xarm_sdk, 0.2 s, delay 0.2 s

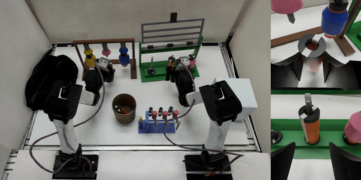R 481 -185 95, 98 13 -16, 13 -99 -1, 68. L 484 169 103, 93 -35 -11, -35 -94 1, 38. Camera -178 14 954, 52 1 -85, 0 -100 -2
right.set_servo_cartesian([480.7, -185.1, 94.6, -176.8, -81.0, 4.0])
right.set_gripper_position(689)
left.set_servo_cartesian([483.7, 169.2, 102.6, 176.2, -83.6, -16.9])
left.set_gripper_position(380)

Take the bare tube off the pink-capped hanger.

right.set_servo_cartesian([480.6, -185.2, 94.5, -176.9, -81.1, 4.1])
right.set_gripper_position(688)
left.set_servo_cartesian([463.2, 154.5, 99.7, 175.8, -81.2, -30.3])
left.set_gripper_position(0)
